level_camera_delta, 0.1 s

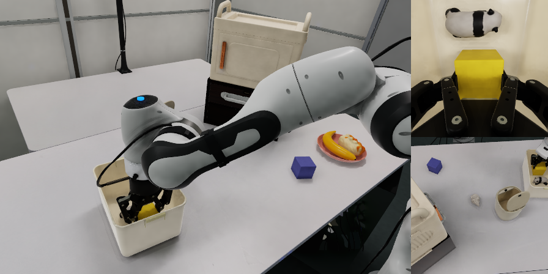R -104 613 502, 1 100 -4, 86 1 52, 58. Camera 674, 5 56 83, 100 -9 0

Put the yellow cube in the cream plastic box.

R498514505504502501460
